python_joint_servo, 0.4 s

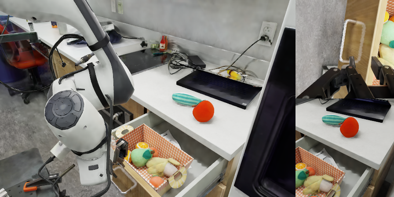R joints 20 8 -24 -158 109 161 -36, 366 -39 187, 36 23 -91, 89 22 41, 33. Camera 179 -447 695, 51 69 -51, 81 -59 0
arm.servo_j([0.352, 0.133, -0.427, -2.766, 1.907, 2.804, -0.626])
arm.gripper.move(0.033)

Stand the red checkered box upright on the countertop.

arm.servo_j([0.302, 0.117, -0.473, -2.657, 1.032, 2.740, -0.257])
arm.gripper.move(0.032)
